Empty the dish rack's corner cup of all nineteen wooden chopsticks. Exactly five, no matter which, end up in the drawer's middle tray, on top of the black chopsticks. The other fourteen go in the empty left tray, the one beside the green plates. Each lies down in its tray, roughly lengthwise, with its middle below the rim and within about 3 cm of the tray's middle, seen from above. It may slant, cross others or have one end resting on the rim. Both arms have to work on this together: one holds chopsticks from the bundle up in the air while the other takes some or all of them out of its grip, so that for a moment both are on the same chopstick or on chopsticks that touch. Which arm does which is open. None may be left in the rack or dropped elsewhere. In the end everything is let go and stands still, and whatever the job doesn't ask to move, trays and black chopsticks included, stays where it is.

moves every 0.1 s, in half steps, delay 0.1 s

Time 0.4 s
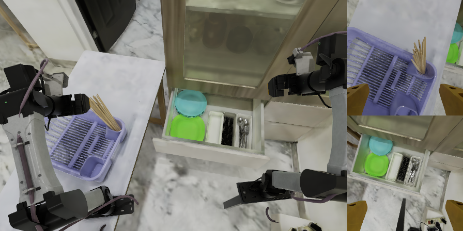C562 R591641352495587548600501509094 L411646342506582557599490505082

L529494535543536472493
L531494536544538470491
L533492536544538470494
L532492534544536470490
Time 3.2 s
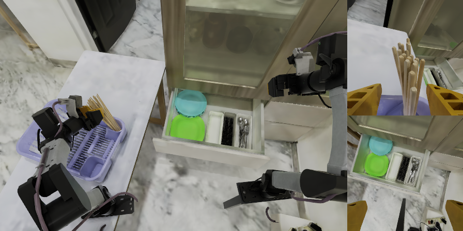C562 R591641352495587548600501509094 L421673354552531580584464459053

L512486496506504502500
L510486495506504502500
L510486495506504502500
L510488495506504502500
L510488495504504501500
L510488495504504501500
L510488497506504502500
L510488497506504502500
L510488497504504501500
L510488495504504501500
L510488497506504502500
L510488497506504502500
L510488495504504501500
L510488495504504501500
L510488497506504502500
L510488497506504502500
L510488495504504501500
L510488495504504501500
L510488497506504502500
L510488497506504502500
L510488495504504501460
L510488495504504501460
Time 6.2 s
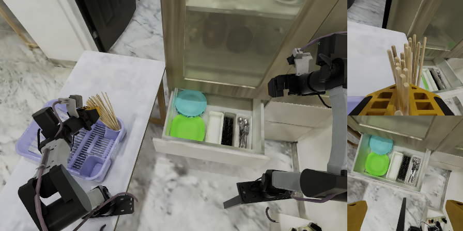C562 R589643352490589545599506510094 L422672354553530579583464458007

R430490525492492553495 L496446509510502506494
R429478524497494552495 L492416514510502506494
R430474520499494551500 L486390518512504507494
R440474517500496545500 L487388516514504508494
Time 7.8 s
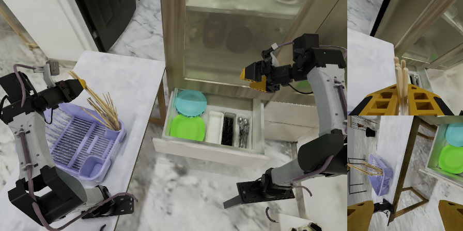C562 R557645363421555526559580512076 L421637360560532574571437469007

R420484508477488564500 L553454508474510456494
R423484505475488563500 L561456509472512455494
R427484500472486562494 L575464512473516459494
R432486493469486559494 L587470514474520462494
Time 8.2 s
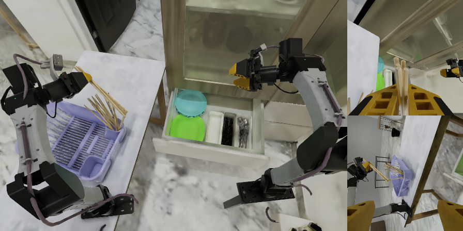C562 R546645369407531522535593515072 L430634362569529567556420478007

R448484484467488547500 L575474512480518469494
R455484472458486542500 L572476513484518475494
R457476473463486539500 L576480514487520478494
R454478474461484539500 L588486517488524480494
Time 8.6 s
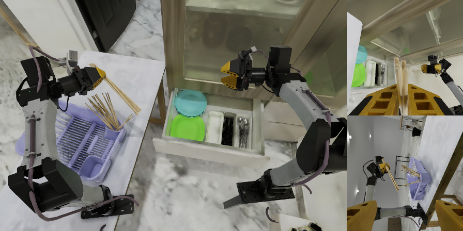C562 R538644372402509518512597520069 L442634365578526557543412482007

R466492472449486525500 L565488510489518483494
R481508478441488514500 L563490509489518485494
R492514488457492505500 L570492512489520483494
R492508493478494502500 L589496515489524483494
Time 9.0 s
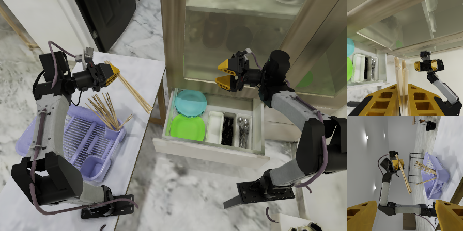C562 R535642369401500514501600504069 L454634368584524548536408483007

R494506493489494502500 L565496508489518485494
R494506493493494502500 L564500508486516486494
R494506493495494502500 L569502510486518486494
R494508493496496500500 L586510512482522485494
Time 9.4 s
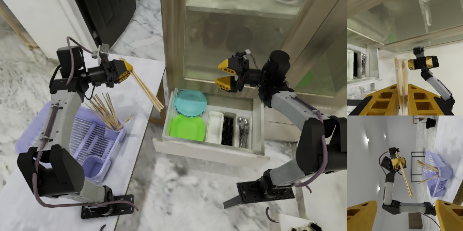C562 R535642369401500513500600501069 L465635370590520540528406483007

R494508493494496500500 L564510508485518488494
R494508493496496500500 L563506509485516488494
R494504493 L568502512488516487494
R493504495 L586506512486520486494
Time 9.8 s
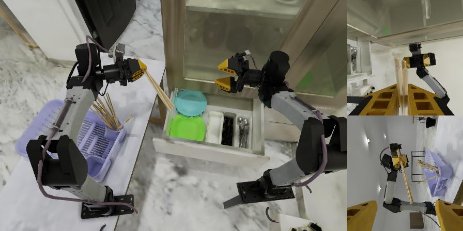C562 R535643369401500513500600499069 L477637373594516531522404485007

R493504495 L564506508485516488494
R493504495 L563504509485516490494
R493504495 L568498512487518489494
R493504495 L585498514488520487494
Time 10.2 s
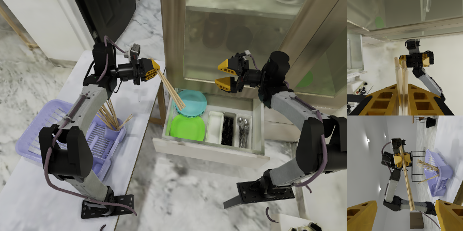C562 R535643369401500513500600499069 L490641376597513522515402491007

R495504496 L565494508491516490494
R495504496 L563494509489516489494
R497502497 L569490516492518488494
R499502497 L580492516490520487494
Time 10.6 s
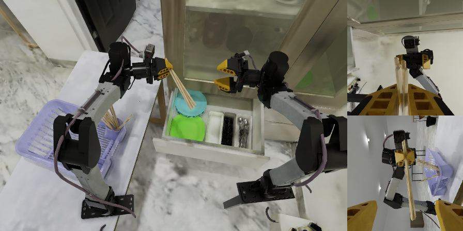C562 R534643369401500512499600499069 L499642378598508515510401493007

L564498508488518491494
L554496506488514491494
L547488507495512492494
L545488507494512493494
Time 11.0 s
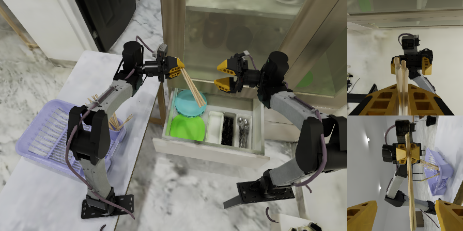C562 R534643369401500512499600499069 L509644380600505508505400498007

L541492505493512495494
L535492505498510495494
L528488505500510494494
L526488504500508496494
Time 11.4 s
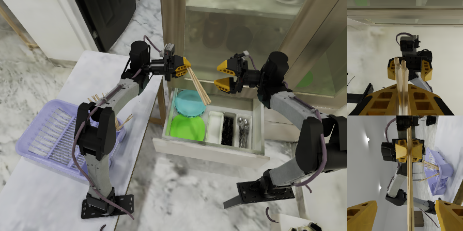C562 R534643368401500511499600499069 L514645381600503505502400502007

L525490501500508496494
L525490501501508496494
L525490501501508496494
L521490502503508497494
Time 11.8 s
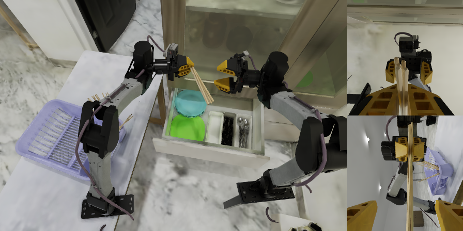C562 R534643368401500511499600499069 L517646381600501503501400504007

L514488501503506497494
L509488499505506498494
L507486498505504498494
L507486498505504498494
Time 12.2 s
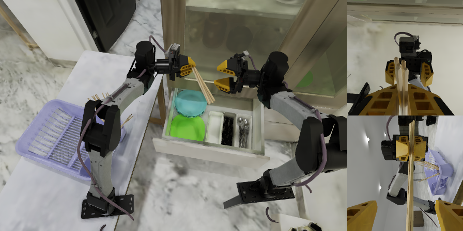C562 R534643368401500511499600499069 L518646381600501502501400505007

L509488499505504498494
L507488498505504498494
L507488498507504498494
L509488499507504498494
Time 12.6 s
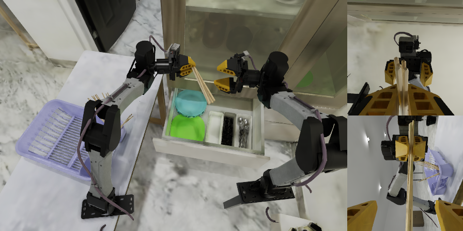C562 R534643368401500511499600499069 L518646381600501502501400505007

L507488498507504498494
L507488498507504498494
L509488499507504498494
L509488499507504498494
L509488499507504498494
L507488498507504498494
L507488498507504498494
L507492498504504500494
L507494498
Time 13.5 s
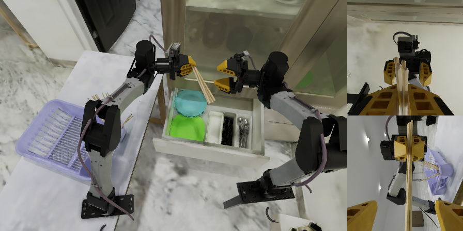C562 R534643368401500511499600499069 L518645381600501501500400504007

L506494500
L504496500
L504498500
L504498500
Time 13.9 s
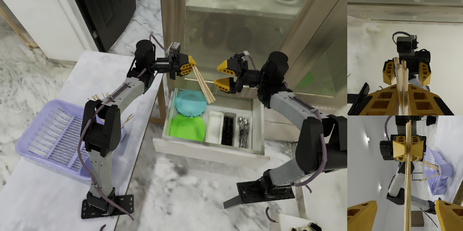C562 R534643368401500511499600499069 L518645381600500501500400504007

L504498500
L506498500
L504498500
L504498500
R470500506500496500492
R441500509500494500492 L501500498500500500494
R437498514500494500500
R435482524504498500495
R432470532510500502495
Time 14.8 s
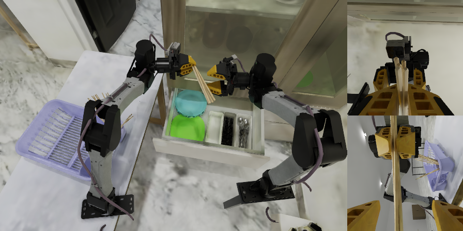C562 R524647367400501504501600494059 L518645381600500501500400504007

R442470529510500502500
R454476525508504501490
R465474523508506501490
R477472521508506501477
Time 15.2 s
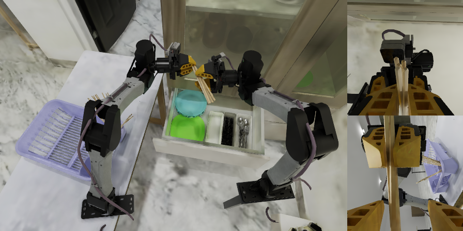C562 R515647369400501501501600495048 L518645381600500501500400504007

R488474519508506501481
R497476518507506503492
R500474517507506503500
R501476515506504502500
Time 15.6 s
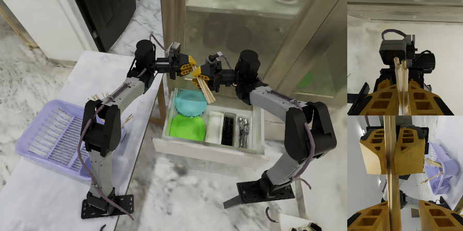C562 R514647369400501502501600496029 L518645381600500501500400504007

R499476514506504502500
R499476514506504500471
R499476514506504500471
R499484513504504500492 L500492500
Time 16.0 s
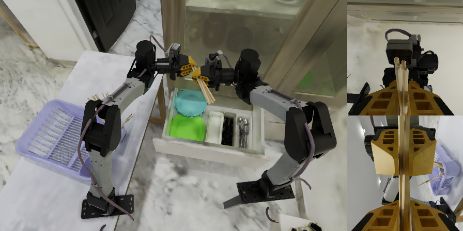C562 R514645370400501502501600496007 L518646382600501501501400504007

R499486513506504502494 L500492500
R499486513506504502494 L500492500
R500486511504504501495 L501492498
R500486511504506500495 L501492498500500500527
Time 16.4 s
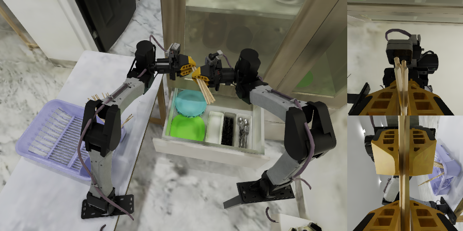C562 R514645370400500502500600496007 L518646382600501501501400504006

R500486511504506500495 L501492498500500500527
R500484511506504500495 L501492498500500500518
R501482509508504501495 L500492500
R501482509508504501495 L498490499
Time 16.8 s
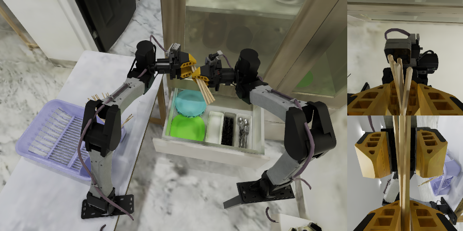C562 R514646370400501502501600495006 L518646381600501501501400505032

R501482509508504501495 L498490499
R526488510508506501495 L468490498501500498508
R554496510508506501495 L438490500503500499508
R574502507506506500495 L416492495
R565502504506504500495 L423480498
R552516499509506499495 L433466485510496506505
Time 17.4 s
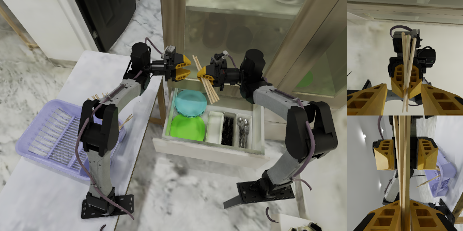C562 R521649373400501507501600494006 L510649383600501502501400507040

R546534498511510498495 L441462471516494515505
R552550505510514495495 L440456462530492518500
R556556511510516495495 L440450466547492518500
R556560517510518495495 L440454477550488521500
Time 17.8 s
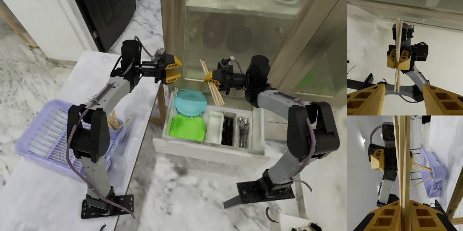C562 R528656373401503512502600495006 L502647377599513504512402513045

R555568519508520495495 L444460483551486524500
R553580523505520493495 L449454487553486525507
R553582523503520493495 L447444486553486525507
R553580525505520493495 L446442485551486524500
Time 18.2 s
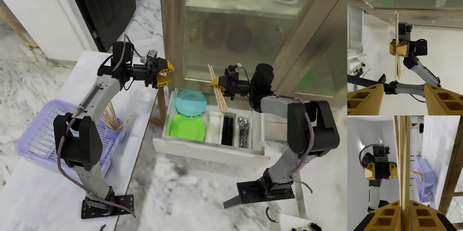C562 R535668375402505520504600496006 L495647372596526511525403505051

R551580524505520493495 L446444485548484525500
R549584523505520493495 L446450485543484527500
R548584521503518493495 L444460485538484530500
R546586520501518492495 L443466486536484529508
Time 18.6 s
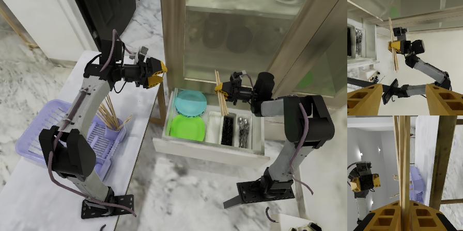C562 R542681379405508529507600497006 L488642367591536522538408493051

R547584518504518491495 L443466486536484529508
R545584517504516489495 L443466482533484530500
R543586517504516489495 L440472477529484531500
R538586517504514489495 L438478478526484532500
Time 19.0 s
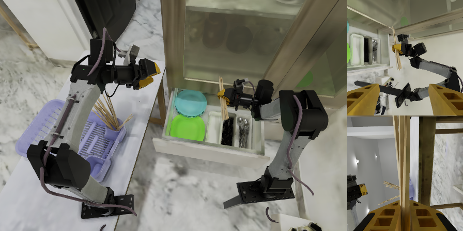C562 R547695381407512535511599496006 L480638364583545533552416485059

R537588514504514489495 L438484478524482533500
R537588514504512489495 L436490477521484534508
R537586516504512489495 L435494475519484533508
R536582518507512488495 L432496476519484535500
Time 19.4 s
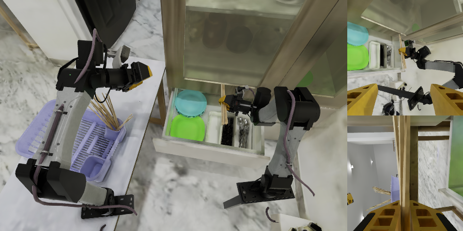C562 R551710381410517540515599492006 L472635359572554543565426482066

R536578525510512487495 L431500473516484536505
R537574532510512487495 L430502471516486536505
R539574532511510487495 L430504471513486537500
R537576532511510487495 L428506470512486537506
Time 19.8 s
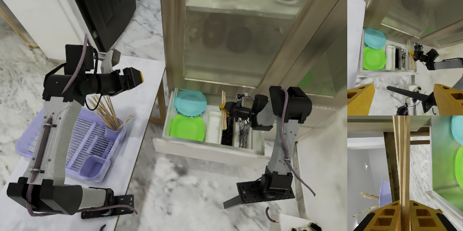C562 R554725382413522543520597490006 L464634354560562551578439483071

R538576530510510487495 L426508469511486539506
R536576529510510487495 L425510467509486538500
R538576530510510487495 L426512465506488539506
R539580528510510487495 L424514464506488541506
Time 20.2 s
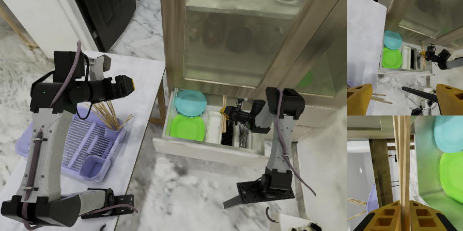C562 R558739384416527547525596489006 L454635348545569557588454487080

R537580527510510487495 L423514466504488540500
R530550522509508488495 L418516462503488542506
R522520519509506493495 L420514463503488542506
R518498520510504495495 L426514463503488537500
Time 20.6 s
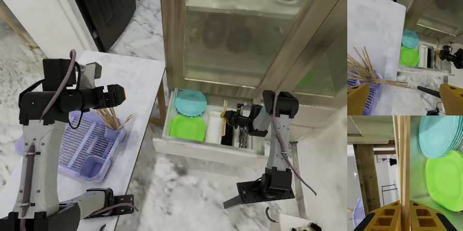C562 R560750385419531549529595488006 L443637342528575560595471491088

R518496520510504497495 L446510475502492529500
R518498515507502498495 L453512477501494524506
R516498515505502498495 L456512481500494522506
R516500515505502498495 L459512480498494521500
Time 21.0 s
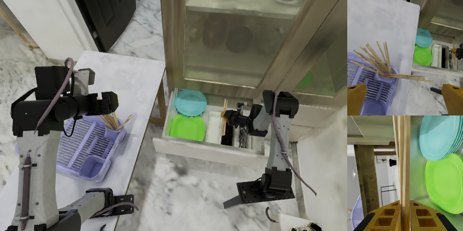C562 R561749386419530550529595490006 L437637338518577562598482494093

R515500512 L463510479499494519500
R514498514505502498495 L467510481498494516500
R515500512 L469508481499494514500
R515500512 L470508484499494514500
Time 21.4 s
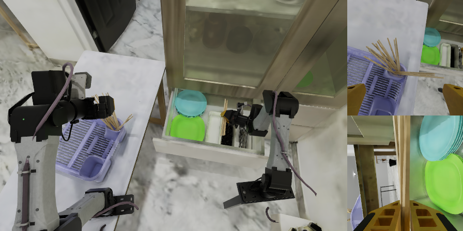C562 R561749386419530550530595490006 L433638336511577563599489496093

R515500512 L472508485497494514500
R515500512 L472510483498496512500
R515500512 L477508487498496510500
R513500510 L483506489497498507500
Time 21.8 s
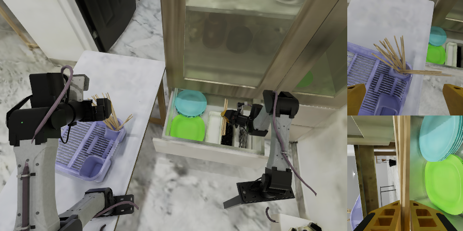C562 R562749387419530551530595491006 L431638334507578563600494497093

R507500505 L488504493498498506500
L490504494
L489504496
L489504496
L489504496
L490504494
L490504494
L491504496
L489504496
L489504496
L491504495
L491504495
L491504496
L491504495
L491504495
L491504495
L491504496
L491504495
L491504495
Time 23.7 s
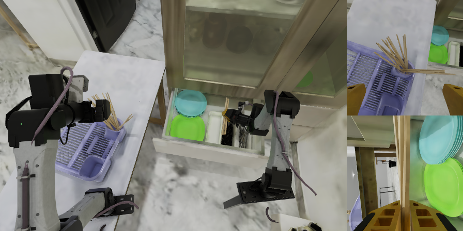C562 R562749388420530551530595492006 L430638334505578563600495497093

L491504495
L491504495
L493504495
L493504495
L495504496
L495504496
R497530503499500497495 L509508499505506504500
R493560506498500493495 L522512504512516507500
R489584506498500489495 L533510509519522507500
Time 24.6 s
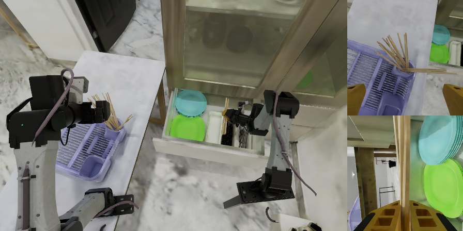C562 R563753389420531551531595492006 L431640334505577564600497496093

R487588506498502484495 L541510510521526508491
R484586509499500480495 L544514508518526509491
R480584512500498478495 L544516508518526509500
R481586510499498470495 L547516512520530510495
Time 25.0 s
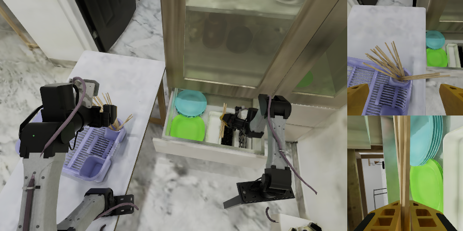C562 R562769389423539550538592488006 L438642336512569572598502481085

R484586507498498461495 L551518513524532511495
R489560506500500466495 L540514507517526511500
R492554510502500462495 L545516507517528511495
R495556509498500456495 L553514512524532511495
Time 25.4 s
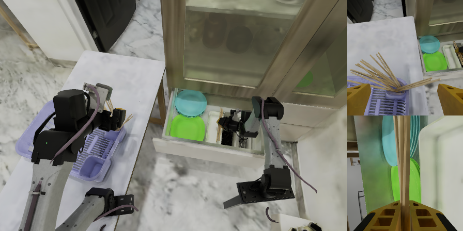C562 R560780389430553548552584484006 L445644338520560577594510468078

R493558506496498449495 L561520513527538513493
R492556503498498445495 L563524509527540515495
R496550505498498445495 L567524509527542515493
R499544508498500445495 L570524508527544515495
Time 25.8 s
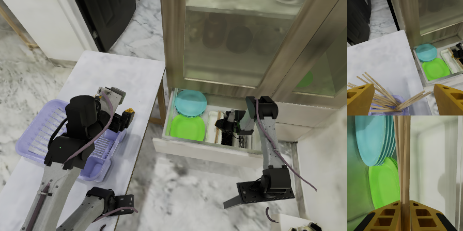C562 R559791388446573542573565481006 L456648342533547582585524452068

R503540510498500444495 L564534508527544515493
R504536512498500444495 L557544507527544515495
R506534511498502444495 L529558503517534511500
R508532512498502444495 L506568500510526508500
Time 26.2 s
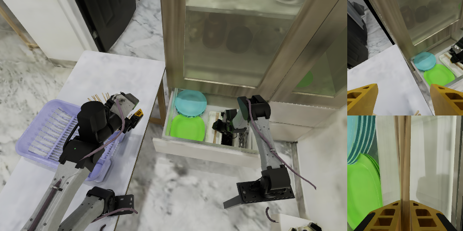C562 R558796388464585538587546480006 L462653344544538581574535443062

R510536508496502443495 L487568499503516503500
R511538504496502443495 L478562500501512503500
R513524505499502459495 L490538498500510500500
R513520505500502461495 L492534499500510500500
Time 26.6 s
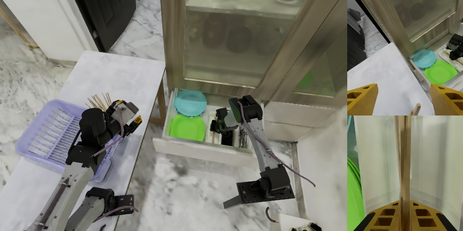C562 R558802388485593533595522480006 L458664345546539580572537441062

R513518505499504463495 L493532502501510498500
R508518507501502464495 L489540502500508500500
R503510503502500473495 L496530499498508499500
R503504503503502482495 L499524497498508499500
